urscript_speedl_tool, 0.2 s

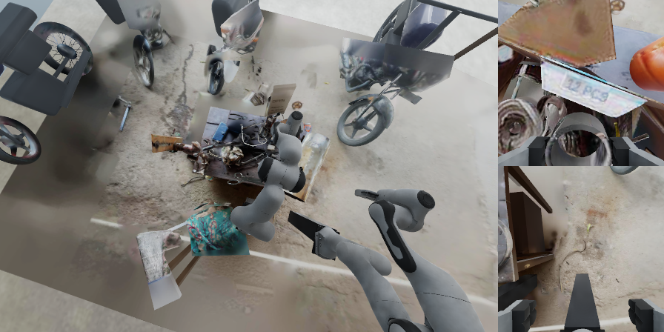R 692 841 -40, -1 100 -2, 96 0 -29, 78. L 310 1061 451, 6 100 2, 100 -6 -3, 47. Camera 1144, 0 99 17, 100 0 0

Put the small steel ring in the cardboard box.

speedl(in_tool([0.000, 0.000, 0.000, 0.00, 0.00, 0.00]), a=5) # right
rq_move(0) # right
speedl(in_tool([0.004, -0.006, 0.028, -0.05, 0.01, 0.03]), a=5) # left
rq_move(118) # left
